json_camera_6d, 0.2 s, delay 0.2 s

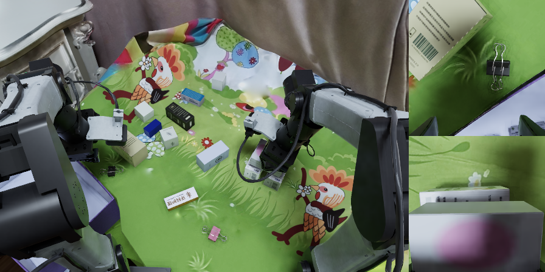R 161 50 742, -22 46 86, 48 -72 50, 64. L -253 26 712, 11 41 91, 11 90 -42, 56. Camera 698, 0 -60 -80
{"right": {"position": [0.161, 0.050, 0.742], "rotation": [-0.847, -0.527, 0.063, 0.483, -0.716, 0.505], "gripper": 0.064}, "left": {"position": [-0.253, 0.026, 0.712], "rotation": [0.988, -0.144, -0.053, 0.109, 0.902, -0.418], "gripper": 0.056}}

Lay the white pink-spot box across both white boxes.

{"right": {"position": [0.160, 0.058, 0.746], "rotation": [-0.847, -0.526, 0.079, 0.483, -0.696, 0.531], "gripper": 0.061}, "left": {"position": [-0.249, 0.046, 0.725], "rotation": [0.986, -0.152, -0.065, 0.104, 0.877, -0.469], "gripper": 0.055}}
